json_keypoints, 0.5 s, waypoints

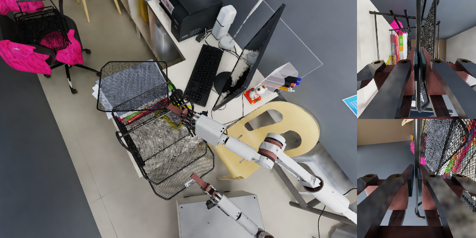R 719 314 303, 64 71 -29, -28 -13 -95, 6. L 480 239 174, 72 70 3, -3 -1 100, 4. Base. Head 20 38. Camera 533 355 796, 29 -12 -95, -10 -99 9
{"right": {"points": [642.9, 228.0, 337.5, 723.0, 315.5, 315.4, 715.6, 312.0, 290.3]}, "left": {"points": [393.6, 155.1, 170.6, 479.4, 238.4, 186.3, 480.1, 238.7, 162.0]}, "base": [0.0, 0.0, 0.000], "head": [0.350, 0.663]}

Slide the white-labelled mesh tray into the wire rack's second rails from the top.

{"right": {"points": [642.8, 228.1, 337.6, 722.0, 315.2, 312.3, 716.4, 312.5, 293.3]}, "left": {"points": [414.4, 167.4, 170.0, 500.1, 250.9, 183.8, 500.6, 251.2, 163.8]}, "head": [0.348, 0.661]}
